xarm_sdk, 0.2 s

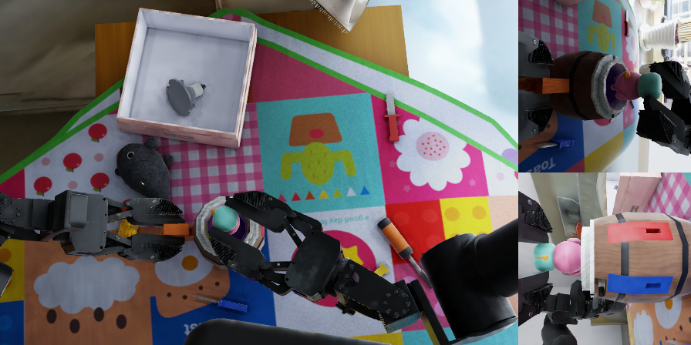R 307 46 174, 56 80 -21, -82 57 -1, 33. L 314 126 66, -8 -88 -47, -100 8 1, 16. Camera 144 16 1115, 23 -2 -97, -9 -100 0
right.set_servo_cartesian([306.8, 46.2, 173.8, -178.0, 78.1, -122.6])
right.set_gripper_position(336)
left.set_servo_cartesian([313.6, 125.6, 66.1, 179.2, -61.7, -94.0])
left.set_gripper_position(166)

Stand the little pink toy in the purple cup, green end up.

right.set_servo_cartesian([306.0, 46.0, 159.1, -178.9, 77.8, -123.3])
right.set_gripper_position(0)
left.set_servo_cartesian([313.8, 125.4, 66.3, 179.3, -61.8, -94.1])
left.set_gripper_position(0)
